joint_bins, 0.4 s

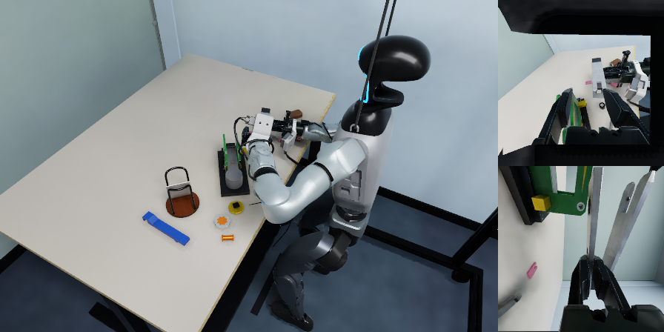R joints -4 -38 32 -20 -69 18 -8, 314 -76 116, 91 40 8, -12 7 99, 6. L joints -53 81 -59 -33 -59 1 -4, 283 40 184, 52 -81 -27, -85 -46 -27, 48. Camera -94 711 843, 35 -59 -73, -86 -52 1

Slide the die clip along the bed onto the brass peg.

128 128 128 128 128 128 128 0 153 153 134 141 152 69 133 156
